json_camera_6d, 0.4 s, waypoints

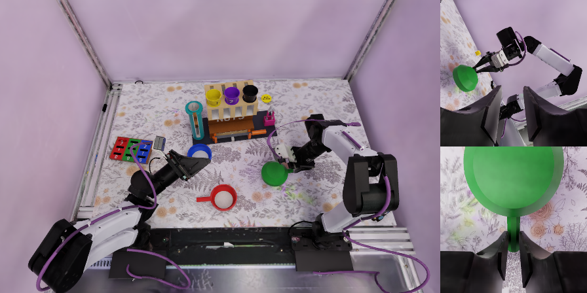R 275 83 982, -44 52 73, -18 -85 49, 16. L -46 42 815, 78 -62 10, 4 -11 -99, 29. Camera 967, -2 -50 -86
{"right": {"position": [0.275, 0.083, 0.982], "rotation": [-0.881, -0.089, -0.465, -0.175, -0.851, 0.494], "gripper": 0.016}, "left": {"position": [-0.046, 0.042, 0.815], "rotation": [-0.627, -0.777, 0.056, 0.042, -0.105, -0.994], "gripper": 0.029}}

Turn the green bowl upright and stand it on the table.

{"right": {"position": [0.275, 0.083, 0.982], "rotation": [-0.881, -0.089, -0.465, -0.175, -0.852, 0.494], "gripper": 0.000}, "left": {"position": [-0.047, 0.035, 0.783], "rotation": [-0.624, -0.782, 0.005, -0.033, 0.021, -0.999], "gripper": 0.028}}
